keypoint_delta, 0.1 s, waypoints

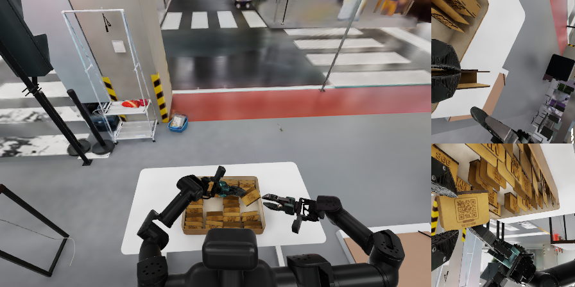R 252 1015 538, -85 33 40, -29 -95 15, 49. L 155 1031 597, 90 42 9, 27 -37 -89, 3. Camera 1249, -1 72 69, 100 1 0

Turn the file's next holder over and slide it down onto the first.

R502517497491473514499478494 L478506500510473507512474497
